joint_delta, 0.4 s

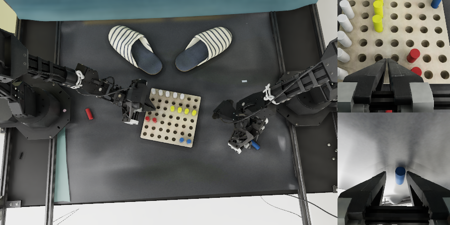R joints 15 10 47 34 54 36, -149 -270 14, -38 -34 -86, 68 -74 -1, 28. L joints 5 10 53 37 -24 -21, -14 74 36, -18 -72 -67, -97 24 1, 0. Camera -219 23 875, 22 -1 -98, -5 -100 0

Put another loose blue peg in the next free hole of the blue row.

R498504509504494492495
